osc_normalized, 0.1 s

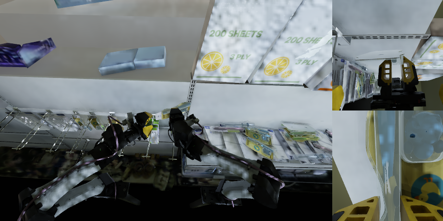R 324 -31 344, 98 18 -7, -7 0 -100, 18. L 253 83 339, 71 -70 -7, 4 -5 100, 93. Camera -99 -8 882, 62 2 -79, 5 -100 1

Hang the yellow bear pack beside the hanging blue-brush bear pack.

[0.000, 0.000, 0.000, -0.003, -0.004, -0.008, 1.00, 0.000, 0.000, -0.002, 0.003, 0.005, 0.001, -0.99]
